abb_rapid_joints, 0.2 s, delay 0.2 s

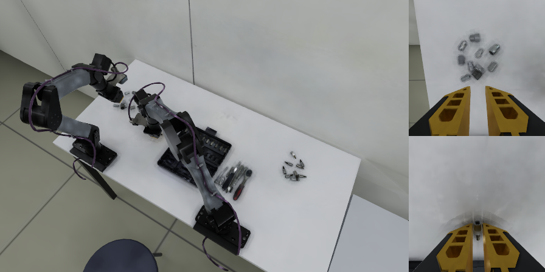R joints 65 137 111 -56 1 -38, 208 135 13, 8 11 -99, 97 22 10, 11. L joints 16 67 40 -44 5 15, 235 362 87, 34 0 -94, 0 -100 0, 19. Camera -239 -376 1035, 45 27 -85, 51 -86 0
T_ROB_R: MoveAbsJ [65.3,137.2,110.6,-55.9,1.2,-37.8], vmax, fine, tool0;
T_ROB_R: g_MoveTo 11.1;
T_ROB_L: MoveAbsJ [16.2,67.3,40.3,-44.2,5.3,15.1], vmax, fine, tool0;
T_ROB_L: g_MoveTo 19.1;

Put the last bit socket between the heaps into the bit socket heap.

T_ROB_R: MoveAbsJ [65.4,133.6,110.6,-56.5,1.1,-37.5], vmax, fine, tool0;
T_ROB_R: g_MoveTo 0.0;
T_ROB_L: g_MoveTo 18.1;
